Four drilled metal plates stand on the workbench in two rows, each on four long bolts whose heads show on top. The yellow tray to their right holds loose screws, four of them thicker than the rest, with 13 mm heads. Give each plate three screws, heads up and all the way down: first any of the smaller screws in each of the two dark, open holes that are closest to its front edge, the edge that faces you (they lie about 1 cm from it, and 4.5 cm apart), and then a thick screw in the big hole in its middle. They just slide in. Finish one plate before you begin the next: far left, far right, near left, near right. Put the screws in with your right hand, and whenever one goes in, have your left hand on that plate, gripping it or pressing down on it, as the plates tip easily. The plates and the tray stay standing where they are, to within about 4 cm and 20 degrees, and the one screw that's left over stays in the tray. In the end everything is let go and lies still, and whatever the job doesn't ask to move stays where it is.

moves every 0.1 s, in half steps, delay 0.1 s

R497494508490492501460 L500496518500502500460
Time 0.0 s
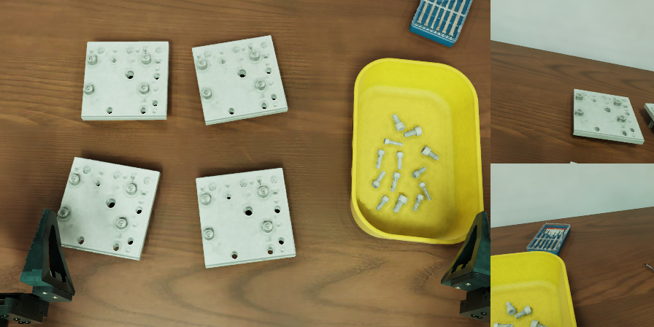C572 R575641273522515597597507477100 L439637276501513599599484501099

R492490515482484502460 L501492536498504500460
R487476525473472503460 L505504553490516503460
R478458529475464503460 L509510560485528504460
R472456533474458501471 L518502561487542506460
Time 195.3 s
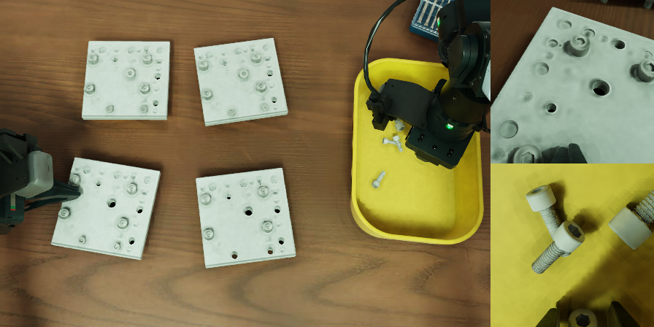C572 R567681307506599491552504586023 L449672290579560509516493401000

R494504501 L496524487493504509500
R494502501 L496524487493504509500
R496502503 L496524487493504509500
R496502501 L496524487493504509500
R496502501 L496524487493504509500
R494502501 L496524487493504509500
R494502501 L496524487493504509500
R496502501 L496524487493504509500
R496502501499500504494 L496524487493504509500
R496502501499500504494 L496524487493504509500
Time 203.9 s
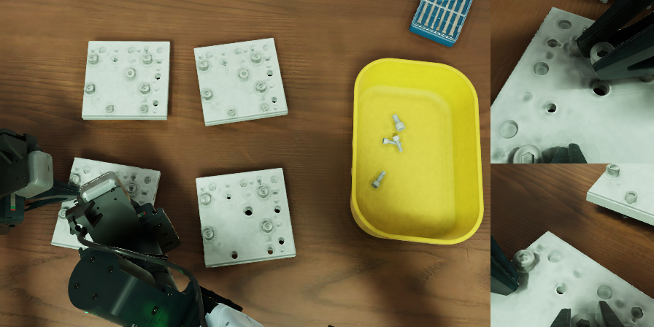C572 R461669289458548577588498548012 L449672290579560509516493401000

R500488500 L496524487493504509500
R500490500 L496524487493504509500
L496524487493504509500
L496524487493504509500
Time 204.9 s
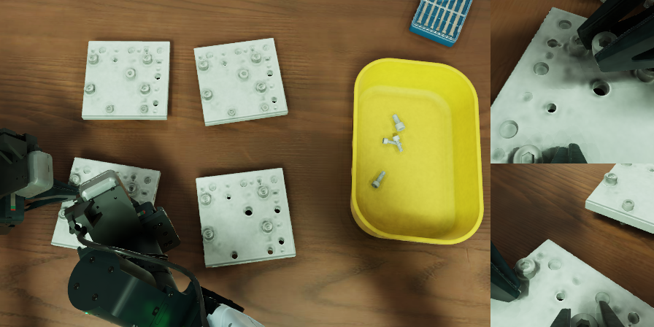C572 R461667289457546577587500549012 L449672290579560509516493401000

R490522497 L496524487493504509500
R493530495496496498500 L496524487493504509500
R497538494495496495500 L496524487493504509500
R497544494493496493500 L496524487493504509500
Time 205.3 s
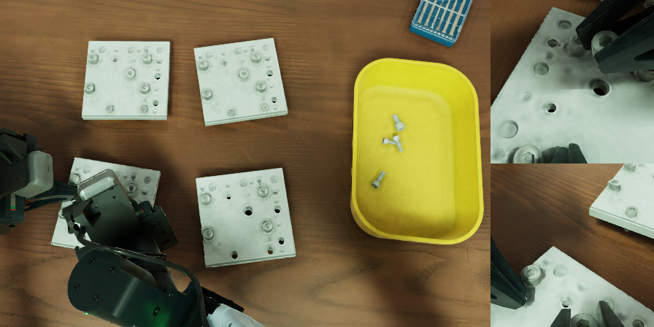C572 R460667289456545578587500549012 L449672290579560509516493401000

R497548494493496493500 L496524487493504509500
R497550494493496493500 L496524487493504509500
R497550494493496493500 L496524487493504509500
R495548495495496495500 L496524487493504509500
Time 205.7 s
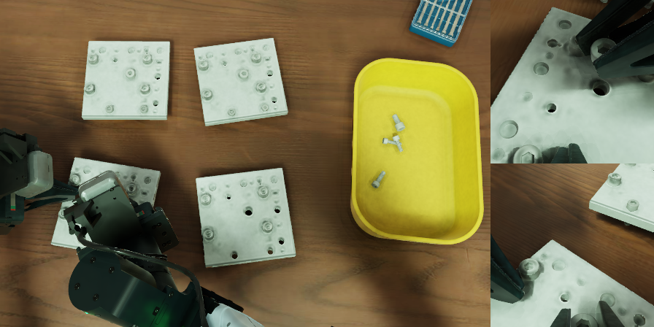C572 R461669289457547577587500549012 L449672290579560509516493401000

R495544495497496496500 L496524487493504509500
R495542495496496498500 L496524487493504509500
R497538494495496495500 L496524487493504509500
R499536492493496493500 L496524487493504509500
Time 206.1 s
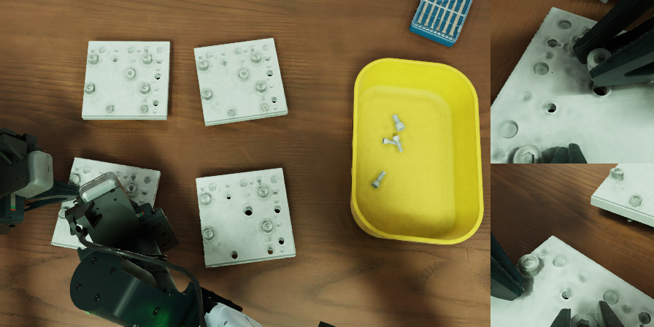C572 R460670289456546577587500549012 L449672290579560509516493401000

R499536492493496493500 L496524487493504509500
R499534494495496493500 L496524487493504509500
R497532494495496495500 L496524487493504509500
R497532494495496495500 L496524487493504509500
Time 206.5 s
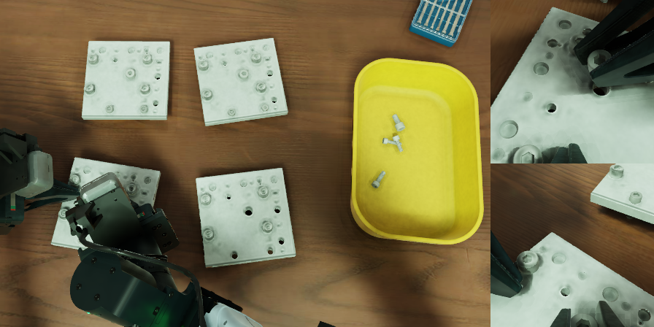C572 R460670289457547577587500549012 L449672290579560509516493401000

R497530494495496495500 L496524487493504509500
R497530494495496495500 L496524487493504509500
R499528496495496495500 L496524487493504509500
R501528494495496493500 L496524487493504509500
R501528494495496493500 L496524487493504509500
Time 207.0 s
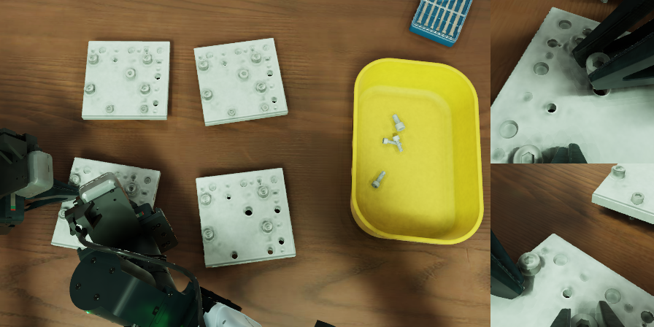C572 R460670289456546577587500549012 L449672290579560509516493401000

R503528494495498493500 L496524487493504509500
R501522492495496495500 L496524487493504509500
R499516492496496498500 L496524487493504509500
R497516492494494497500 L496524487493504509500
R497516490494494497500 L496524487493504509500
R495516489494492499500 L496524487493504509500
R493516489494492499500 L496524487493504509500
R495518489494492497500 L496524487493504509500
R499522490495494495500 L496524487493504509500
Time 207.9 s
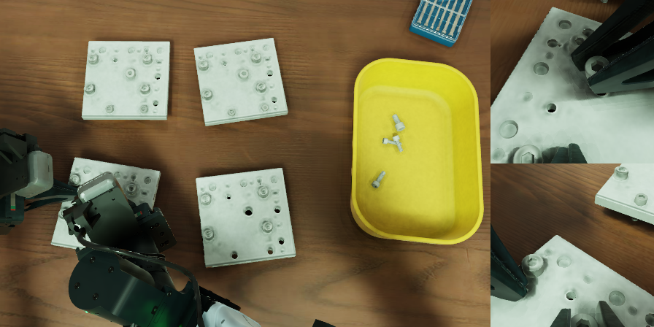C572 R459670289456546577587500550012 L449672290579560509516493401000

R499522490495494495500 L496524487493504509500
R499522490495494495500 L496524487493504509500
R499522490495494495500 L496524487493504509500
R499522490495494495500 L496524487493504509500
R499522490495494495500 L496524487493504509500
R499522490495494495500 L496524487493504509500
R499522490495494495500 L496524487493504509500
R499522490495494495500 L496524487493504509500
R494490497499496504500 L496524487493504509500
R489460505506500513500 L496524487493504509500
R487436506510500517500 L496524487493504509500
R489414507511500522500 L496524487493504509500
R493404507511502522500 L496524487493504509500
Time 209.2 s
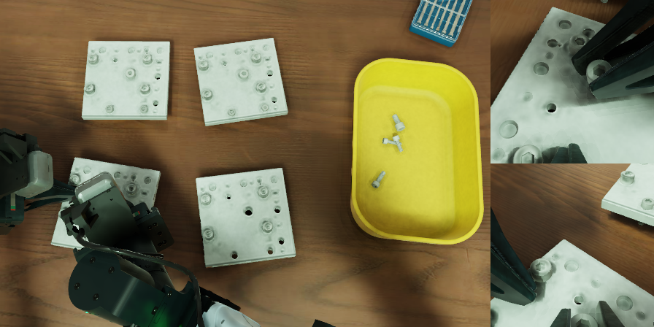C572 R458669289454545576586502551012 L449672290579560509516493401000

R495390507511502522500 L496524487493504509500
R501412506510504515500 L496524487493504509500
R509444505507504509500 L496524487493504509500
R523472509506510499500 L496524487493504509500
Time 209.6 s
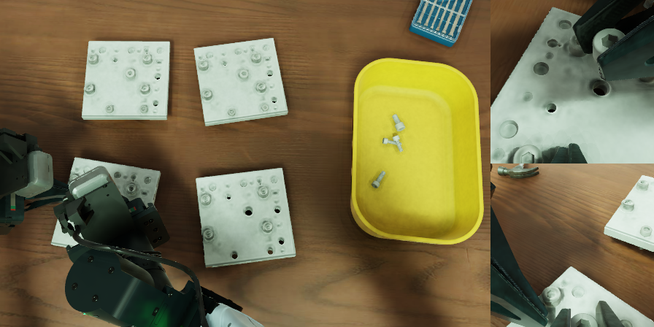C572 R457663289451541577586505551012 L449672290579560509516493401000

R533482512507516495500 L496524487493504509500
R532478516506518497500 L496524487493504509500
R527482513506514497500 L496524487493504509500
R519486510504510499500 L496524487493504509500
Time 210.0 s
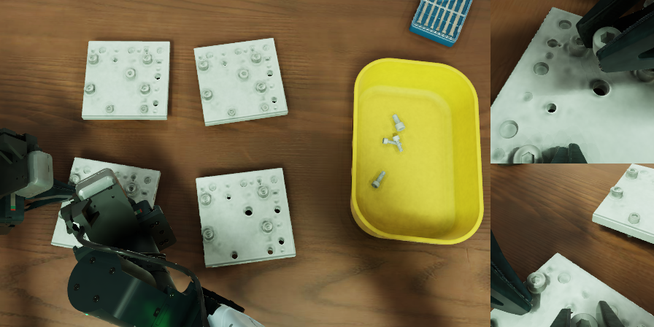C572 R460666289456544578587501549012 L449672290579560509516493401000

R515490508502508498500 L496524487493504509500
R513494506502506496500 L496524487493504509500
R511490507504506499500 L496524487493504509500
R507492507502504500500 L496524487493504509500
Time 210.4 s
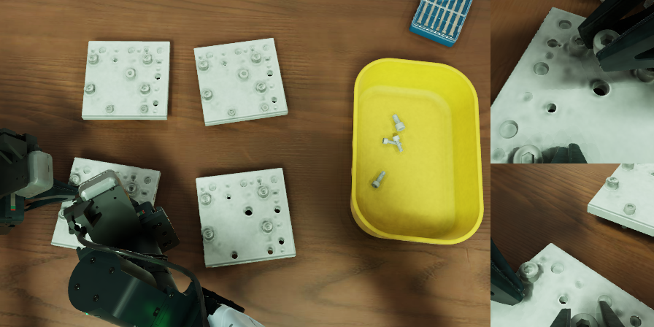C572 R461667289457546578587500549012 L449672290579560509516493401000

R505494505502504498500 L496524487493504509500
R503496504500502498500 L496524487493504509500
R501492506 L496524487493504509500
R499482508 L496524487493504509500
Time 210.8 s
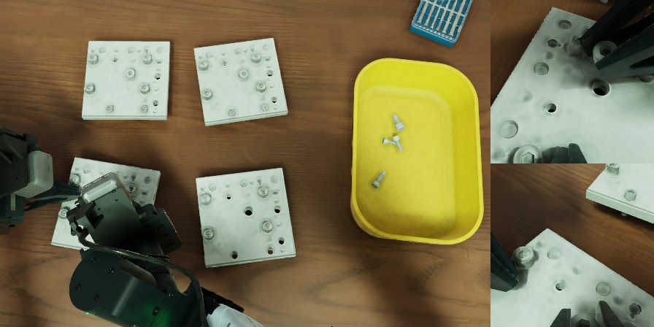C572 R462670288458549577587498549012 L449672290579560509516493401000

R497476508503502504500 L496524487493504509500
R499476508503502504500 L496524487493504509500
R499476508503502504500 L496524487493504509500
R499476508503502504500 L496524487493504509500
R497478506503502504500 L496524487493504509500
R495478505503502504500 L496524487493504509500
R497478506503502504500 L496524487493504509500
R497478506503502504500 L496524487493504509500
R495478505503502504500 L496524487493504509500
R496478503 L496524487493504509500
R498480504 L496524487493504509500
R499486504 L496524487493504509500
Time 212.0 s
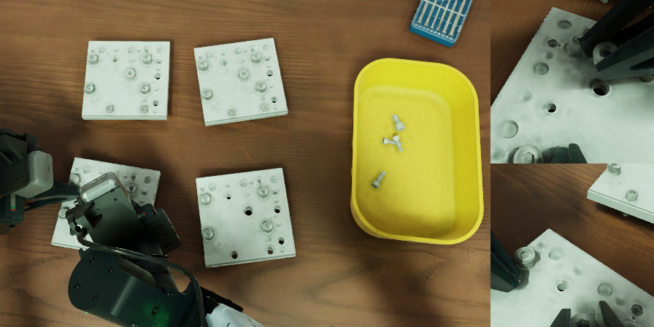C572 R461669289458548577587498549012 L449672290579560509516493401000

R499492504 L496524487493504509500
L496524487493504509500
L496524487493504509500
L496524487493504509500
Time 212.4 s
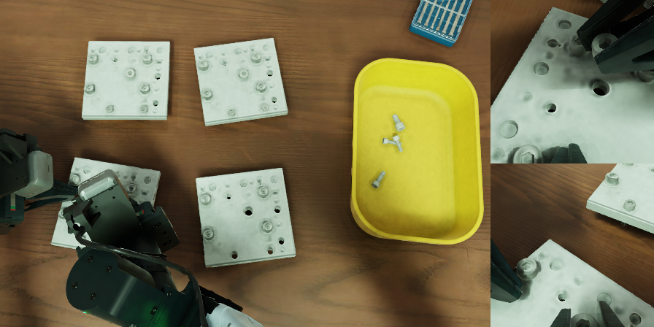C572 R461668289458547577588499548012 L449672290579560509516493401000

L496524487493504509500
R495502495500496502500 L496524487493504509500
R487502492498492504500 L496524487493504509500
R489508495498492504500 L496524487493504509500
R490516497498494502500 L496524487493504509500
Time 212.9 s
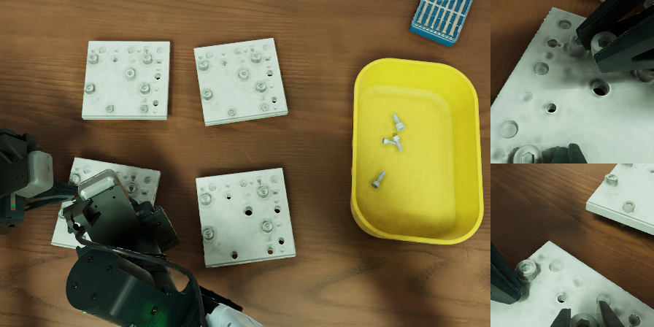C572 R461667289457547577587499549012 L449672290579560509516493401000

R495524495 L496524487493504509500
R497532494495496495500 L496524487493504509500
R499542492493496493500 L496524487493504509500
R499548492493494491500 L496524487493504509500
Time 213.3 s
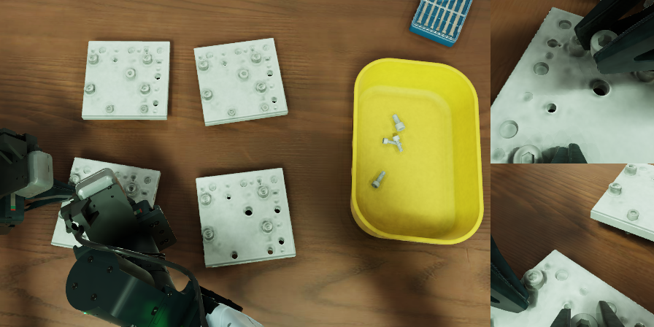C572 R460666289456545578587500549012 L449672290579560509516493401000

R499550492493494491500 L496524487493504509500
R501554492493494491500 L496524487493504509500
R499552492493496493500 L496524487493504509500
R497550492495496493500 L496524487493504509500
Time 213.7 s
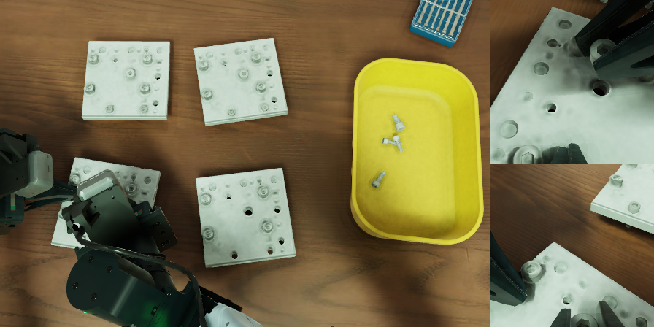C572 R460669289457547577587500549012 L449672290579560509516493401000

R497546494495496495500 L496524487493504509500
R499542496497496496500 L496524487493504509500
R499538496495496495500 L496524487493504509500
R501536492495496493500 L496524487493504509500
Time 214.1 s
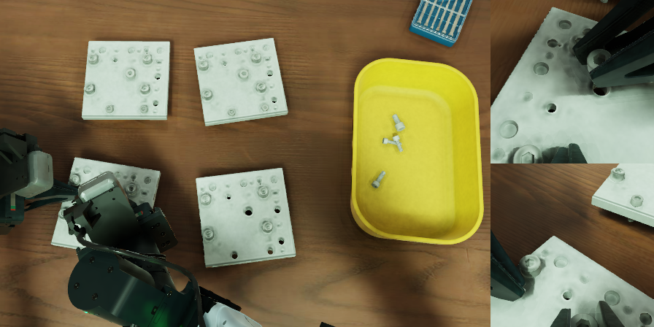C572 R460669289456546577587500549012 L449672290579560509516493401000

R501536492495496493500 L496524487493504509500
R501538492495496493500 L496524487493504509500
R501536492495496493500 L496524487493504509500
R501536494495496493500 L496524487493504509500
R503538494495496493500 L496524487493504509500
R501532494495496495500 L496524487493504509500
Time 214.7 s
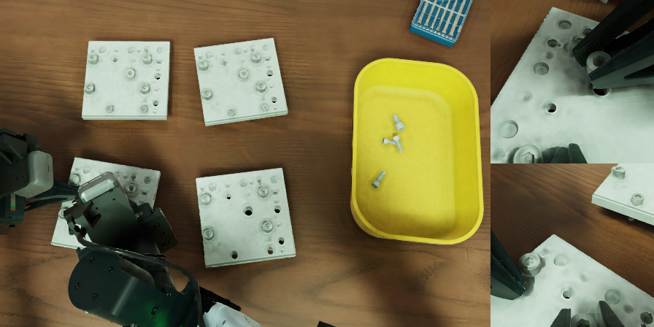C572 R460670289457547577587500549012 L449672290579560509516493401000

R501530492495496495500 L496524487493504509500
R503528492495496493500 L496524487493504509500
R505528493495496493500 L496524487493504509500
R505528493495498493500 L496524487493504509500
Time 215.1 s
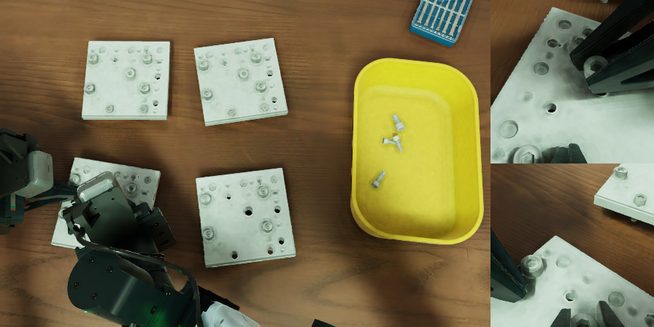C572 R459670289456546577587500549012 L449672290579560509516493401000

R505528491495496493500 L496524487493504509500
R498494498501498504500 L496524487493504509500
R491460505506500513500 L496524487493504509500
R489436505508500517500 L496524487493504509500
R491414507512502520500 L496524487493504509500
R493398507511502522500 L496524487493504509500
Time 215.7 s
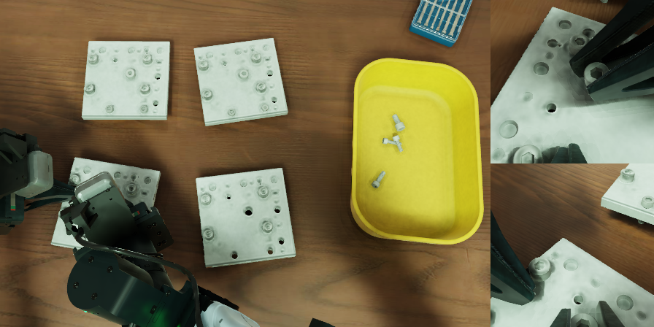C572 R458670289454546576586502551012 L449672290579560509516493401000

R495384507513502524500 L496524487493504509500
R501408504510504517500 L496524487493504509500
R510446503507504509500 L496524487493504509500
R524476505504510499500 L496524487493504509500
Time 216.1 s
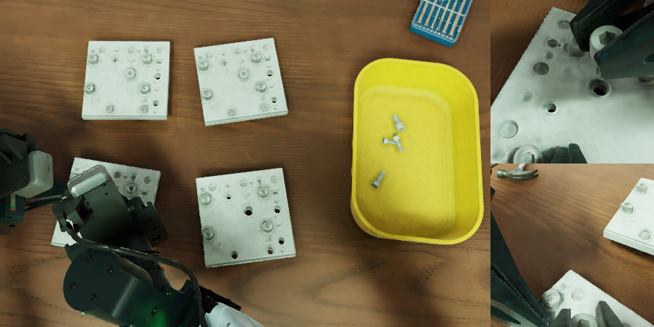C572 R457663289452541577586505551012 L449672290579560509516493401000

R533488508505514495500 L496524487493504509500
R533486508507514495500 L496524487493504509500
R527488508504512497500 L496524487493504509500
R522494505502508496500 L496524487493504509500
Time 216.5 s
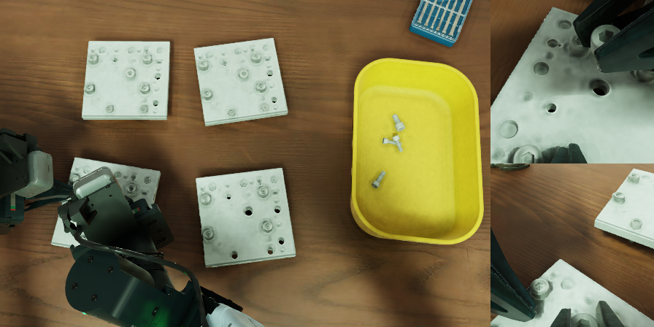C572 R459665289455544578587502549012 L449672290579560509516493401000

R518496504502506496500 L496524487493504509500
R516498502502506496500 L496524487493504509500
R516500502502506496500 L496524487493504509500
R514502502501504496500 L496524487493504509500
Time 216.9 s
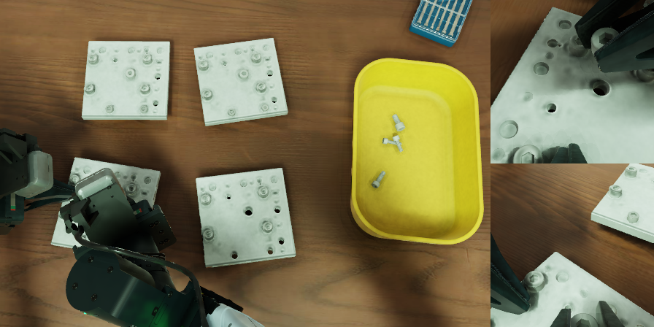C572 R460667289456545578587500549012 L449672290579560509516493401000

R510504501501504496500 L496524487493504509500
R506504499499502496500 L496524487493504509500
R506498501 L496524487493504509500
R504486502 L496524487493504509500
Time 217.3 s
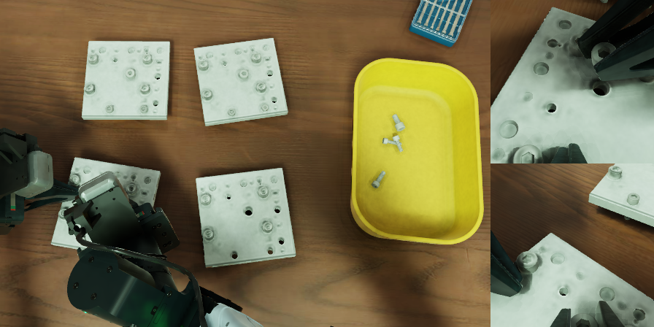C572 R461670288458549576587498549012 L449672290579560509516493401000

R501480504503502504500 L496524487493504509500
R501480504503502504500 L496524487493504509500
R501480504503502504500 L496524487493504509500
R501480504503504504500 L496524487493504509500
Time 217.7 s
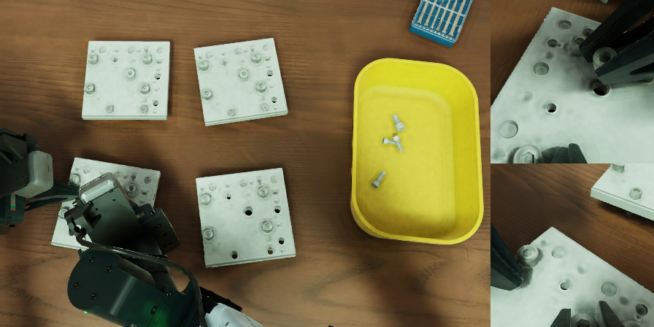C572 R461670288458549576587498550012 L449672290579560509516493401000

R501480504503504504500 L496524487493504509500
R501480504503504504500 L496524487493504509500
R501480504503502504500 L496524487493504509500
R501480504503502504500 L496524487493504509500
R501482504 L496524487493504509500
R501484504 L496524487493504509500
R502488502 L496524487493504509500
R504494502 L496524487493504509500
L496524487493504509500
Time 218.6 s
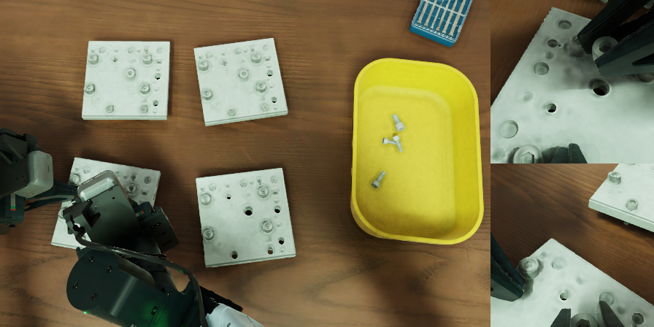C572 R461668289457547577587499549012 L449672290579560509516493401000

L496524487493504509500
L496524487493504509500
L496524487493504509500
L496524487493504509500
L496524487493504509500
L496524487493504509500
L496524487493504509500
L496524487493504509500
R493500495500496502500 L496524487493504509500
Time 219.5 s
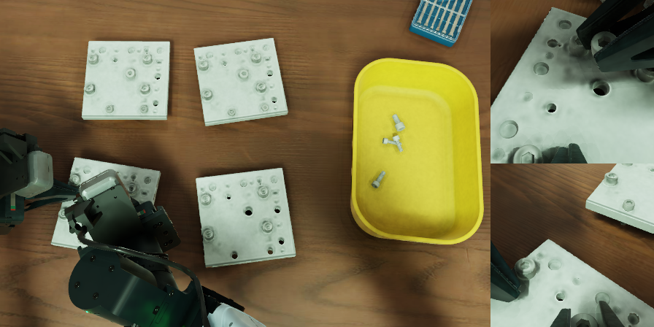C572 R461668289457547577587499549012 L449672290579560509516493401000

R487500492498492504500 L496524487493504509500
R489508495498494502500 L496524487493504509500
R490516497 L496524487493504509500
R494522497 L496524487493504509500
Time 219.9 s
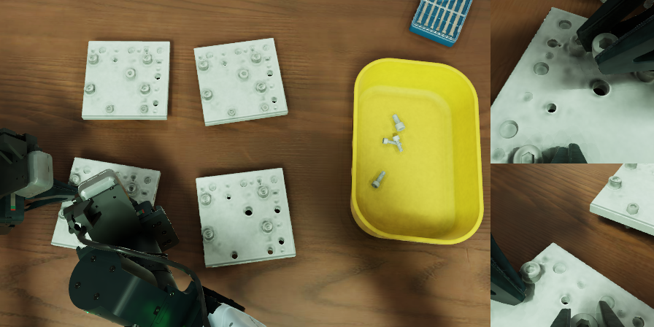C572 R460667289456545577587501550012 L449672290579560509516493401000

R497532496497498496500 L496524487493504509500
R499542494495498491500 L496524487493504509500
R501548492493498489500 L496524487493504509500
R501552492493498489500 L496524487493504509500
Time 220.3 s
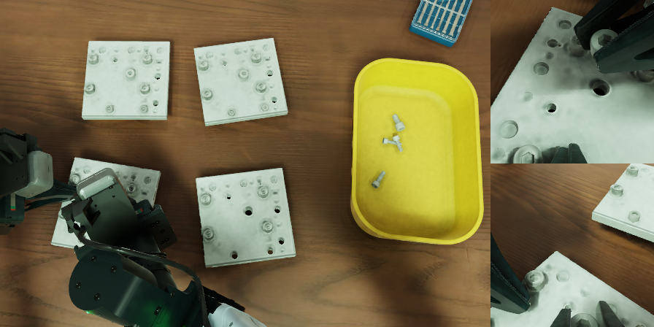C572 R460666289455545577587501550012 L449672290579560509516493401000

R501552494493498489500 L496524487493504509500
R499552494493498491500 L496524487493504509500
R499550494495498491500 L496524487493504509500
R497546496495498493500 L496524487493504509500
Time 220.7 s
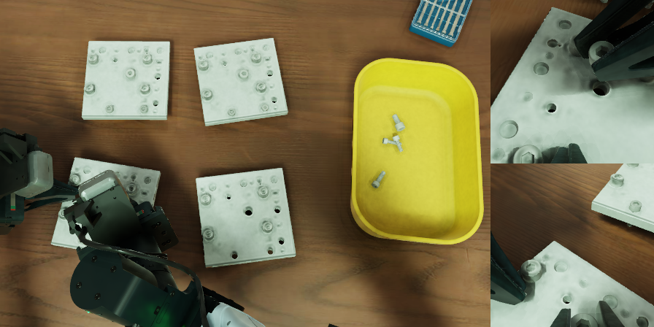C572 R460669289456546577587500550012 L449672290579560509516493401000

R497542496497498496500 L496524487493504509500
R497538496497498494500 L496524487493504509500
R499536492495496491500 L496524487493504509500
R501536492495498491500 L496524487493504509500
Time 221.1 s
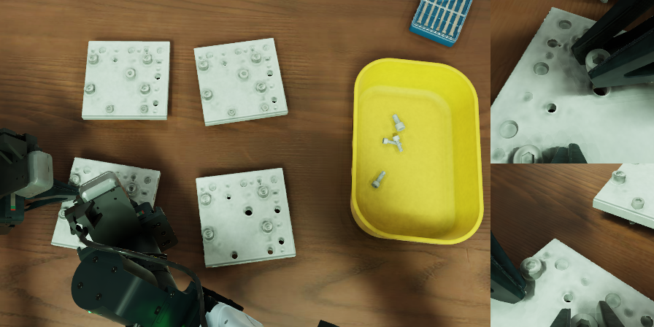C572 R460669289455545577587501550012 L449672290579560509516493401000

R501536492495498491500 L496524487493504509500
R501536492495498491500 L496524487493504509500
R501536492495498491500 L496524487493504509500
R501536492495498491500 L496524487493504509500
R501536492495498491500 L496524487493504509500
R501534494495498491500 L496524487493504509500
R499528494495498493500 L496524487493504509500
